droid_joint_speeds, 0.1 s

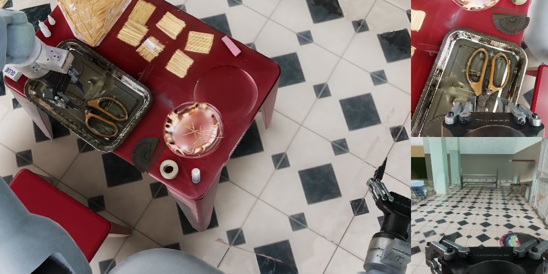R joints -73 82 33 116 6 -25 -6, 547 -221 158, 96 11 -24, 12 -99 2, 103. L joints 94 36 -5 -93 -52 -15 34, 323 502 66, 5 -21 -98, -97 -23 0, 39. Camera 122 26 1210, 23 14 -96, 52 -85 0

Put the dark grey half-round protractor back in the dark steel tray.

[0.00, 0.00, 0.00, 0.00, 0.00, 0.00, 0.00, 0.00, -0.26, 0.05, 0.17, -0.47, -0.51, 0.60, -0.37, 0.54]
